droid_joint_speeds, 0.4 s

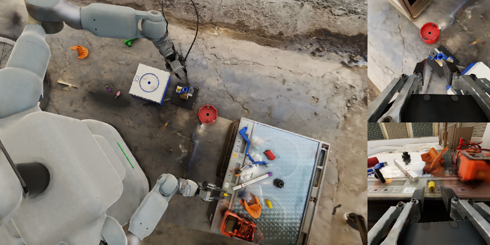R joints -89 65 12 96 28 22 62, 338 -446 199, 65 -71 -26, -74 -67 0, 33. L joints 3 -35 48 -85 -18 8 56, 502 152 284, 10 -53 -84, -98 11 -18, 32. Camera 319 -126 1253, 6 9 -99, 83 -56 0

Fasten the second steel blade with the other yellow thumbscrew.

[0.02, -0.01, 0.01, -0.02, 0.02, 0.00, -0.02, 0.68, 0.00, 0.00, 0.00, 0.00, 0.00, 0.00, 0.00, 0.70]
